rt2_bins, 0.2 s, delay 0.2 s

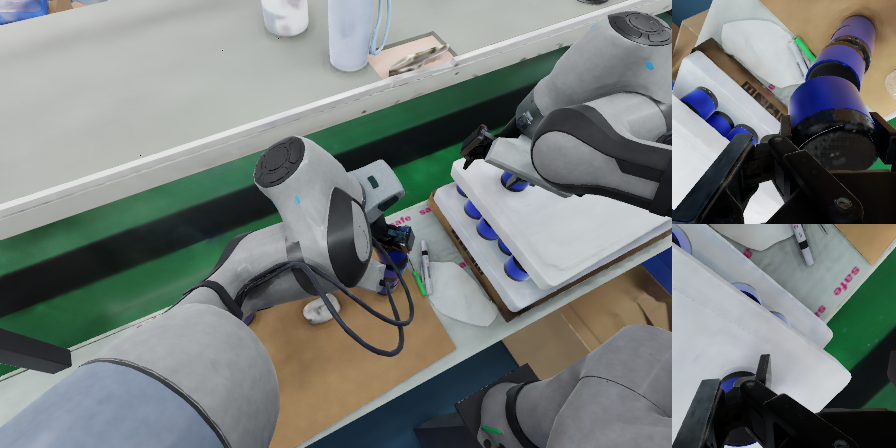R 408 -422 280, 19 4 -98, 74 65 17, 88. L 372 -182 250, -7 -49 -87, 72 58 -38, 59. Camera 138 40 852, 45 -22 -87, -43 -90 0

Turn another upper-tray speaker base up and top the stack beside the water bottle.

0 126 113 128 118 126 143 0 126 124 126 142 115 124 199
